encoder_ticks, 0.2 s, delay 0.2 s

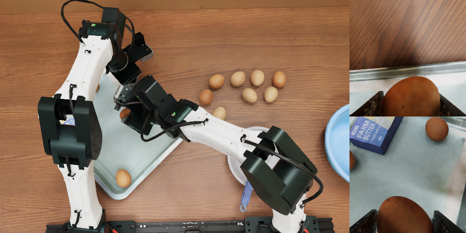R joints 48 115 77 -9 -14 -13, 323 164 102, 27 66 -70, 92 -40 -2, 46. L joints -8 127 110 -66 7 44, 450 169 88, 8 -15 -99, -79 -62 3, 47. Camera 27 33 898, 34 0 -94, -3 -100 -1
2595,3351,2926,1941,1888,1903,46,1960,3498,3294,1294,2131,2546,47

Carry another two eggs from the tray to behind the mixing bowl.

2529,3221,2781,1996,1937,1951,42,1917,3455,3306,1276,2137,2540,43
